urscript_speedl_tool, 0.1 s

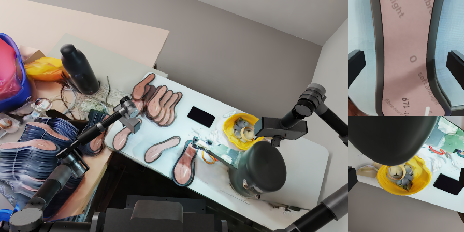R 389 930 301, 0 100 1, -100 0 10, 82. L -234 1315 478, -10 99 -10, 75 0 -66, 64. Camera 1356, 2 92 39, 100 -2 0

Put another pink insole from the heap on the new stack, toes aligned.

speedl(in_tool([0.000, 0.000, 0.000, 0.00, 0.00, 0.00]), a=5) # right
rq_move(0) # right
speedl(in_tool([-0.010, 0.011, -0.095, 0.00, 0.00, 0.00]), a=5) # left
rq_move(56) # left
